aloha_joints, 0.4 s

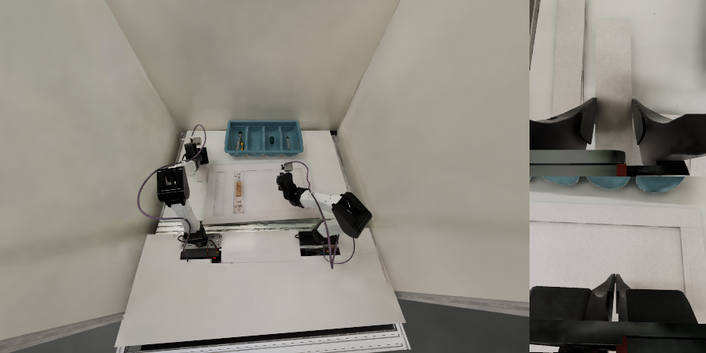R joints 42 79 33 11 34 21, 310 -134 99, 87 4 -48, 5 -100 1, 2. L joints 7 110 65 6 -1 0, 494 368 72, 78 10 -62, 12 -99 -1, 53. Camera -181 -1 968, 51 -3 -86, -3 -100 1
[0.123, 1.918, 1.139, 0.113, -0.009, 0.004, 0.62, 0.741, 1.379, 0.568, 0.191, 0.601, 0.369, 0.03]

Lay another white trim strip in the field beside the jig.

[0.016, 1.322, 0.700, 0.118, -0.095, -0.053, 0.14, 0.741, 1.379, 0.568, 0.191, 0.601, 0.369, 0.03]
